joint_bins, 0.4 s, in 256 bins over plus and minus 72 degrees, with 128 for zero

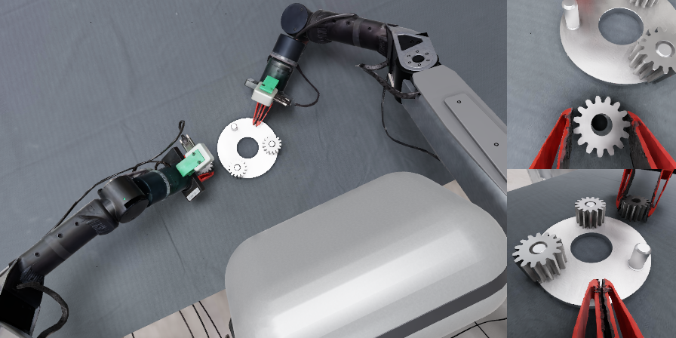R joints 11 167 -136 49 -81 -115, 397 -62 16, -55 72 -42, 79 61 2, 0. L joints -5 137 -66 29 39 9, 360 90 15, 10 -64 -77, -99 -15 0, 42. Camera 201 46 900, 12 -6 -99, -44 -90 0

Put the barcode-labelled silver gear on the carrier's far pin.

128 128 128 128 128 128 0 123 126 133 124 131 126 73
